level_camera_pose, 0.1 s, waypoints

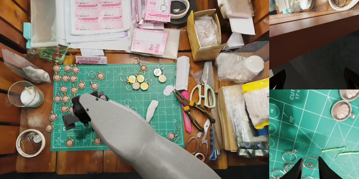R -96 713 72, -1 100 1, -35 -1 94, 24. L -463 599 -89, 1 62 79, 0 79 -62, 89. Camera 744, 2 98 21, 100 -2 0
R476678268499600501465499594024 L384650228501562579500579438089

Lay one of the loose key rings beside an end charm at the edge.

R469676260500600501464499593019
